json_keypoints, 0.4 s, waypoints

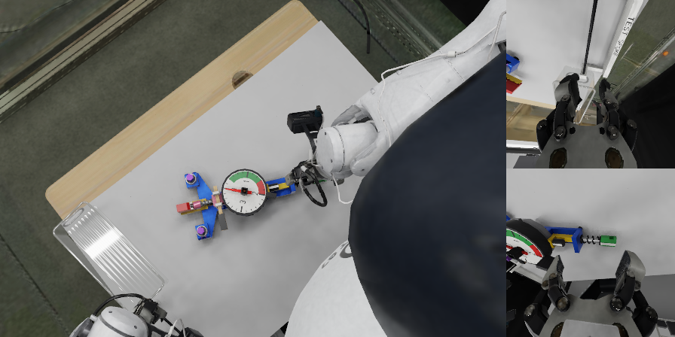R 240 -117 81, 9 16 -98, -45 -87 -18, 100. L 224 333 97, 1 -2 -100, -38 92 -2, 34. Camera 189 84 1082, 14 -12 -98, -63 -78 0
{"right": {"points": [230.2, -135.7, 199.2, 267.5, -64.3, 91.9, 213.5, -169.4, 70.3]}, "left": {"points": [223.0, 335.7, 217.3, 213.3, 358.0, 96.8, 234.0, 308.0, 98.0]}}

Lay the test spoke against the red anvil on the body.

{"right": {"points": [230.7, -135.5, 198.5, 267.8, -64.3, 90.9, 213.8, -169.5, 69.8]}, "left": {"points": [200.6, 365.1, 217.2, 193.8, 390.9, 97.0, 206.9, 337.8, 97.3]}}
